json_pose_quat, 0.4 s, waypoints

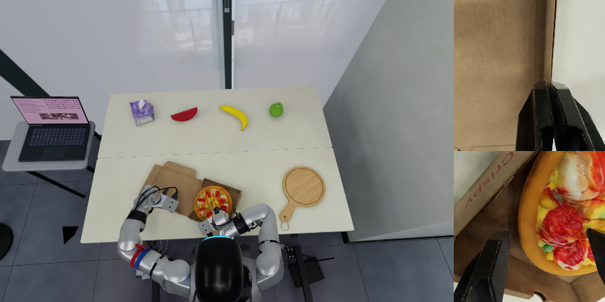R 220 1 30, 30 1 -95, 87 41 28, 56. L 282 251 32, -5 0 -100, -91 42 4, 2. Camera 27 -24 1062, 43 -2 -90, -8 -100 -2
{"right": {"position": [0.220, 0.001, 0.030], "rotation": [0.125, 0.537, 0.829, 0.089], "gripper": 0.056}, "left": {"position": [0.282, 0.251, 0.032], "rotation": [0.021, 0.538, -0.843, -0.011], "gripper": 0.002}}

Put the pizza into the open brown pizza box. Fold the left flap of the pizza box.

{"right": {"position": [0.222, 0.000, 0.061], "rotation": [0.114, 0.529, 0.836, 0.088], "gripper": 0.057}, "left": {"rotation": [0.021, 0.539, -0.842, -0.011], "gripper": 0.000}}
